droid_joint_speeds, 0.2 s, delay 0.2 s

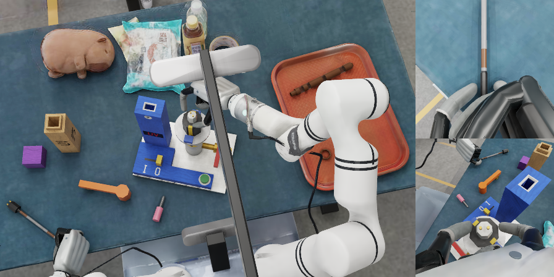R joints 98 -58 -16 -118 -29 51 14, 393 -12 255, -24 65 -72, 94 35 0, 39, tips 1 93 128, -13 127 152, -14 79 83, -30 81 74, -49 81 77. L joints 33 -111 -72 -53 27 -68 206, 209 391 8, 40 36 -84, 67 -74 1, 20, tips 3 94 119, 27 115 144, 27 71 84, 38 79 72, 51 86 60. Camera -53 46 1417, 31 -7 -95, -22 -98 0

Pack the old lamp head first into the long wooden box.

[0.00, 0.00, 0.00, 0.00, 0.00, 0.00, 0.00, 0.56, 0.000, 0.000, 0.000, 0.000, 0.000, 0.000, 0.000, 0.000, 0.000, 0.000, 0.000, 0.000, 0.000, 0.000, 0.000, 0.00, 0.01, 0.00, -0.01, 0.00, 0.01, -0.03, 0.82, 0.000, 0.000, 0.000, 0.000, 0.000, 0.000, 0.000, 0.000, 0.000, 0.000, 0.000, 0.000, 0.000, 0.000, 0.000]
